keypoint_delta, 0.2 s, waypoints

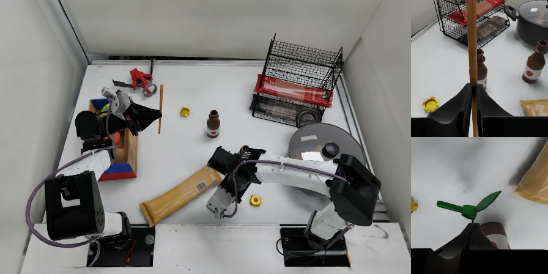R 109 898 328, -12 99 4, -80 -12 59, 0. L -144 706 479, 91 -9 40, 40 0 -92, 6. Camera 951, 1 87 49, 100 -1 0

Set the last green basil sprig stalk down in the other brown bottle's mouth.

R501502499494500506501500501 L500500500498500506502500495
